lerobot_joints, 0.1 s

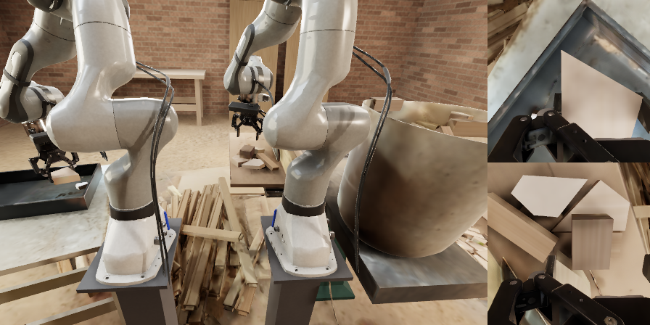R joints 5 8 7 -137 -1 144 39, 492 -116 182, 0 0 -100, 42 91 0, 87. L joints 17 28 33 -126 -19 130 15, 297 595 100, -19 -22 -96, -77 64 1, 72. Camera -534 -7 599, 88 -8 -46, -7 -100 4
{"right_j1.pos": 5.4, "right_j2.pos": 8.0, "right_j3.pos": 7.0, "right_j4.pos": -136.6, "right_j5.pos": -1.1, "right_j6.pos": 144.3, "right_j7.pos": 39.3, "right_grip.pos": 99, "left_j1.pos": 17.2, "left_j2.pos": 27.6, "left_j3.pos": 33.0, "left_j4.pos": -125.7, "left_j5.pos": -19.2, "left_j6.pos": 130.0, "left_j7.pos": 15.4, "left_grip.pos": 83}

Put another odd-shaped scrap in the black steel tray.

{"right_j1.pos": 5.4, "right_j2.pos": 8.0, "right_j3.pos": 7.0, "right_j4.pos": -136.6, "right_j5.pos": -1.3, "right_j6.pos": 144.2, "right_j7.pos": 39.4, "right_grip.pos": 100, "left_j1.pos": 18.5, "left_j2.pos": 29.1, "left_j3.pos": 32.5, "left_j4.pos": -124.4, "left_j5.pos": -19.9, "left_j6.pos": 129.9, "left_j7.pos": 16.5, "left_grip.pos": 38}
